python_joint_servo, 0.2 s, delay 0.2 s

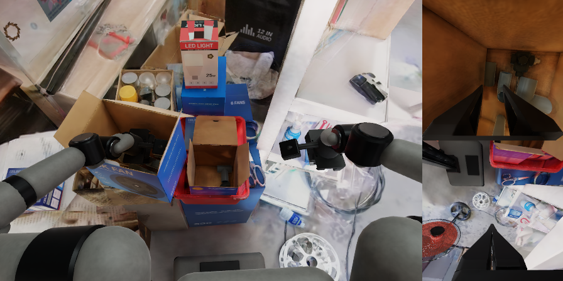R joints -49 87 -61 -143 -5 44 -63, 319 -238 375, 1 0 -100, 100 0 1, 0. L joints -42 70 -62 -106 -3 1 -42, 419 208 280, 18 -39 -90, -94 19 -27, 38. Camera 44 49 1023, 48 -3 -87, -5 -100 0
right.servo_j([-0.854, 1.525, -1.073, -2.499, -0.094, 0.777, -1.106])
right.gripper.move(0.000)
left.servo_j([-0.737, 1.215, -1.083, -1.852, -0.046, 0.013, -0.732])
left.gripper.move(0.038)

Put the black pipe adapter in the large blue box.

left.servo_j([-0.745, 1.214, -1.079, -1.857, -0.052, 0.020, -0.726])
